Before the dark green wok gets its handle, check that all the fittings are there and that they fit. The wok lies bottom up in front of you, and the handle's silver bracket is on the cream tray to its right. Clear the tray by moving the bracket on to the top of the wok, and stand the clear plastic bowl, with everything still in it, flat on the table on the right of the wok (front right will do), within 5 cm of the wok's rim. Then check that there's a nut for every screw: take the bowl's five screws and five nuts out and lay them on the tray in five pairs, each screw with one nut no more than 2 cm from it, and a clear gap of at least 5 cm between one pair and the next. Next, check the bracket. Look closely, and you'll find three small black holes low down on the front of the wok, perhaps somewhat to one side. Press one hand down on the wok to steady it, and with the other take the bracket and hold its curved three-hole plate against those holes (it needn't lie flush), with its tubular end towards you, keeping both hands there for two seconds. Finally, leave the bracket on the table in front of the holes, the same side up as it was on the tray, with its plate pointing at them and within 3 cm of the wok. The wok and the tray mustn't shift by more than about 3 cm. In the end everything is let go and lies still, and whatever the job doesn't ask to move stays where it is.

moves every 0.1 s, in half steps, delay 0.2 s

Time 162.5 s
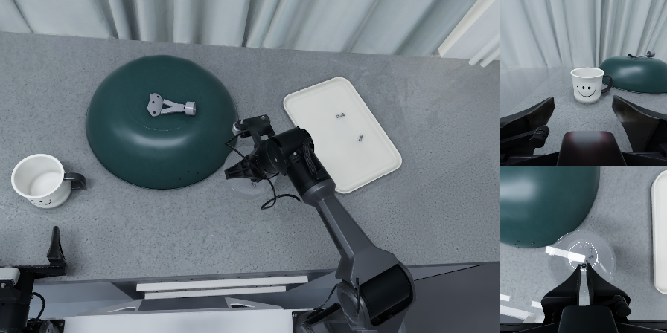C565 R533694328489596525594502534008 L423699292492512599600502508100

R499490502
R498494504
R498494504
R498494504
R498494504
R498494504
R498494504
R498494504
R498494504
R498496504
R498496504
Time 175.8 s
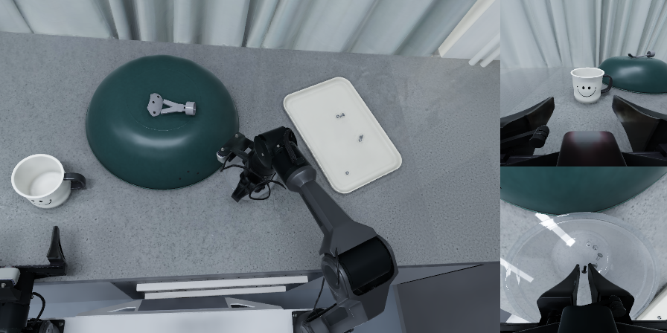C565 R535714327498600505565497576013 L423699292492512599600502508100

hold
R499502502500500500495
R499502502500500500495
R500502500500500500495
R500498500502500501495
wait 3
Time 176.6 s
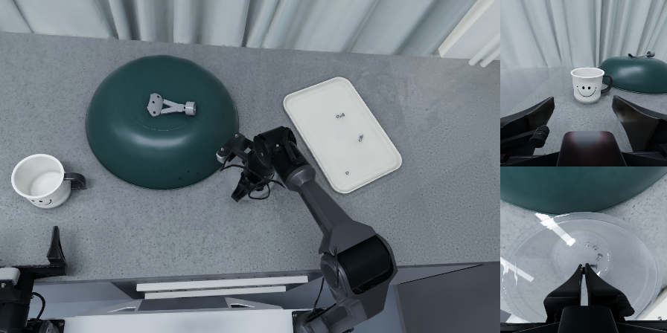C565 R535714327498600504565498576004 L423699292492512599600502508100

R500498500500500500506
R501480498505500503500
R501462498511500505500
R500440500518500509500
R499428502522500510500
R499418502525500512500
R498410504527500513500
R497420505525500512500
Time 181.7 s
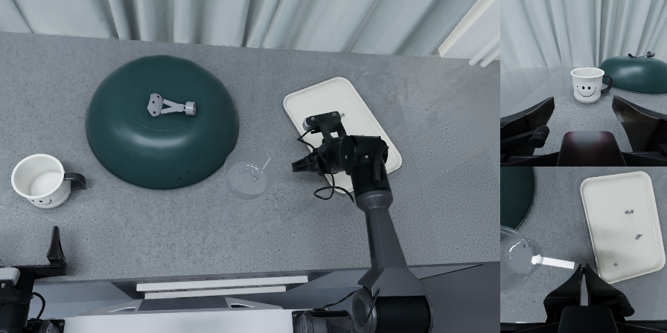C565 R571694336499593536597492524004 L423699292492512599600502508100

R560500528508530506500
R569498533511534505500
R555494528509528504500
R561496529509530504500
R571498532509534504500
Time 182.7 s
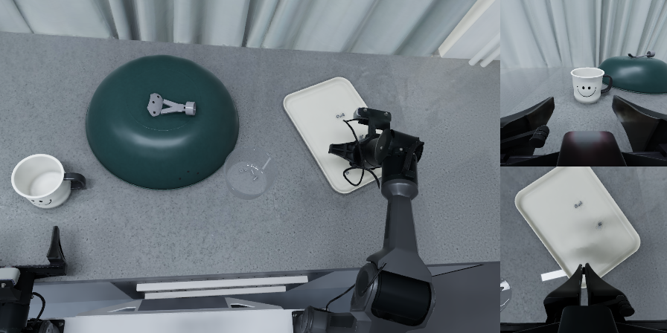C565 R595698342508593535599498484004 L423699292492512599600502508100

R515558516497504501500
R507548512
R506534510
R506524510505502498500
R506512510505502498500
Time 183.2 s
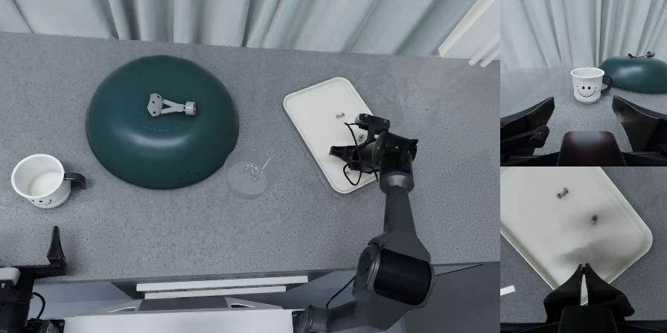C565 R598710344508595531598499479004 L423699292492512599600502508100

R505504509505502498500
R505498509505502498515
R506498507505502498515
R504498506505500498509
R504498506
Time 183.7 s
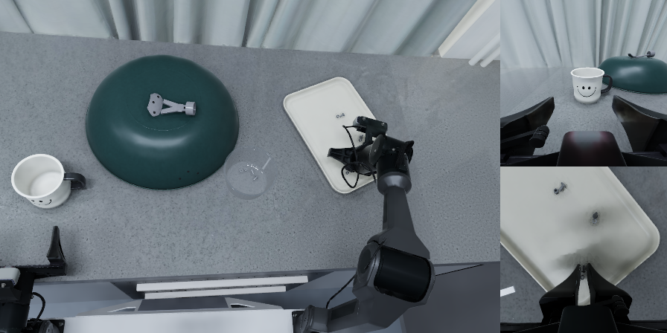C565 R598712344508595532598499478018 L423699292492512599600502508100

R504496506
R505494509
R504462506508500497500
R505430504510500498500
R472408498511506501500
R441398490509512504500
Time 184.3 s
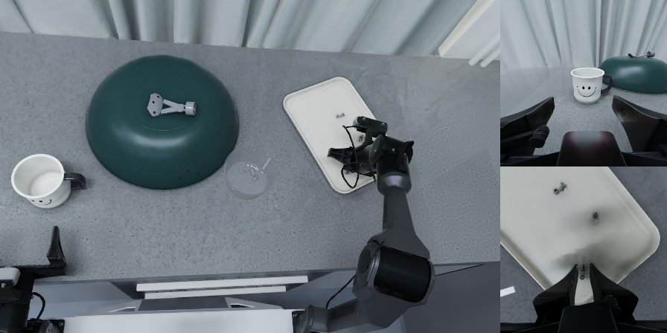C565 R598710344508594532598499478019 L423699292492512599600502508100

R418426486506518510500
R412454485504518511500
R416474485502518510500
R444484491502514505500
R444486491503514504500
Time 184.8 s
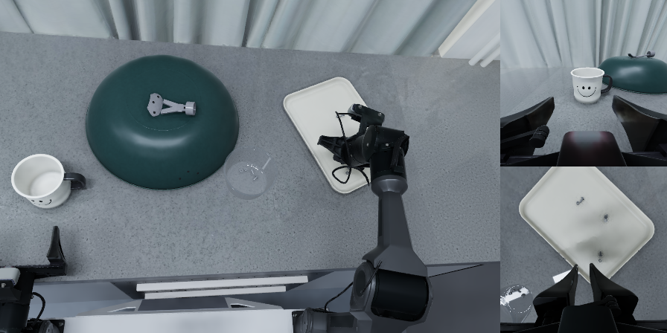C565 R582697341505594533595506468019 L423699292492512599600502508100

R436484490502516505500
R425484486501518507500
R445486489502514505500
R446484492505514504500
R437480492505514504500
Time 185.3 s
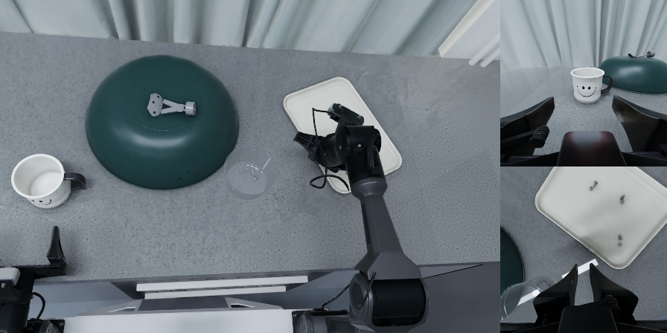C565 R568696338503595530590510458019 L423699292492512599600502508100

R426478489504516506500
R446482492505514504500
R446484492505514504500
R440486491506514507500
R427484490505516509500
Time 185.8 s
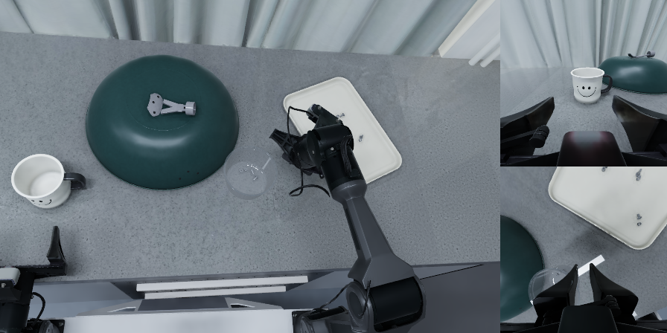C565 R555694335502595530585515449019 L423699292492512599600502508100

R446488492505512504500
R448502493503514504500
R442516492498516504500
R437522492496516503500
R458540495490510498500
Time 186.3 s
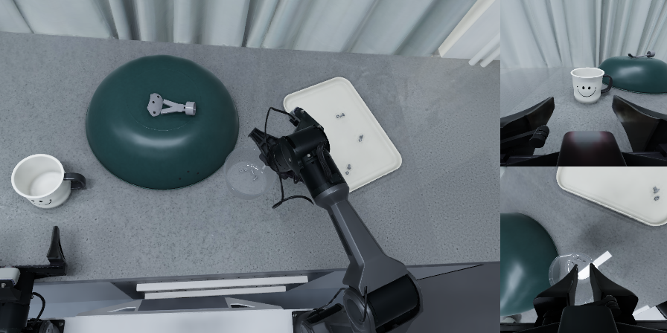C565 R540693332499595530578520440019 L423699292492512599600502508100

R485552499488504492500
R504556502485502489500
R507552499487500490500
R506536501491500491500
R507530499493500492500
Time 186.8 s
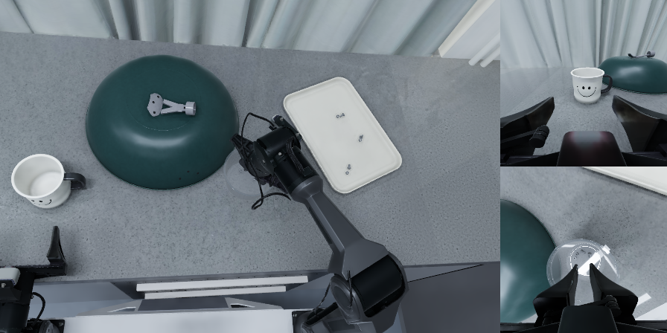C565 R534703331502598521575513436019 L423699292492512599600502508100

R507526499494500493500
R507526499494500493500
R507524499494500493500
R507522499494500495500
R509522500494500495500
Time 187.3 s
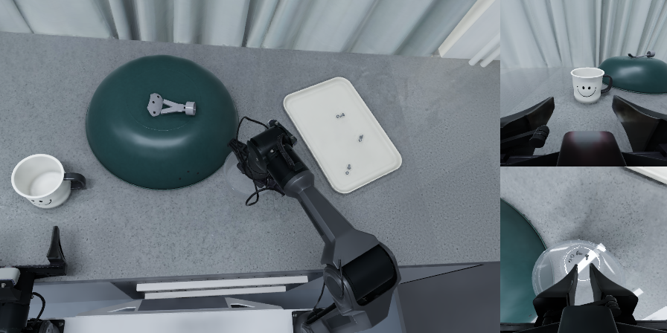C565 R535708330505599516575507435019 L423699292492512599600502508100

R510522498494498493500
R512518499494498493500
R512512499498498495500
R512506499
R510504498
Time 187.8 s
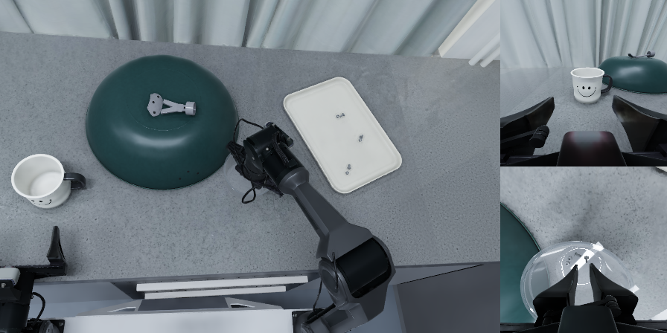C565 R534711330506599513576504435019 L423699292492512599600502508100

R509502500
R511502501
R511502501
R511502501
R510502498
R512502499
R509500500
R509500500
R508500502
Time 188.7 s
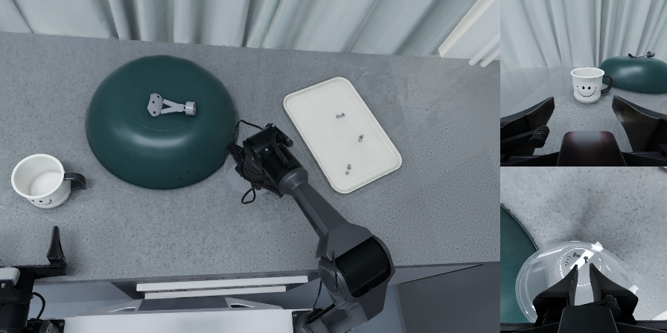C565 R535712330506599513576504435019 L423699292492512599600502508100

R508498502
R508498502
R508500502
R509500500
R509500500
R508498502
R508498502
R508498502
R508498502
R509500500
R508500502
R506500501
R506500501
R506500501
R508502497499500497500
R507504494497500496500
R507510494
R507514494495500496500
R506516496494500495500
R505518498494500495500
R505518498494500495500
R505514498495500496500
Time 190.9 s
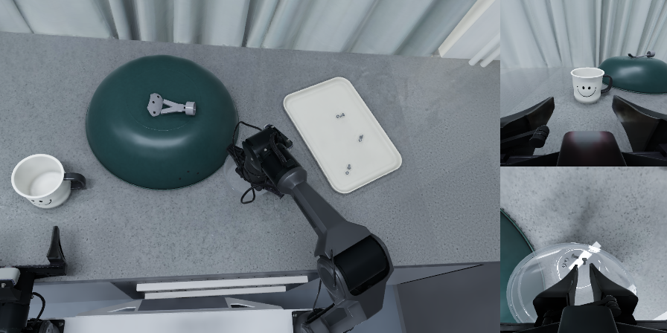C565 R535714329508599511576501435019 L423699292492512599600502508100

R505514498
R500500500500500500500
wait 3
R500502500500500500495
R500502500500500500495
R500502500500500500493
R501502498500500500494
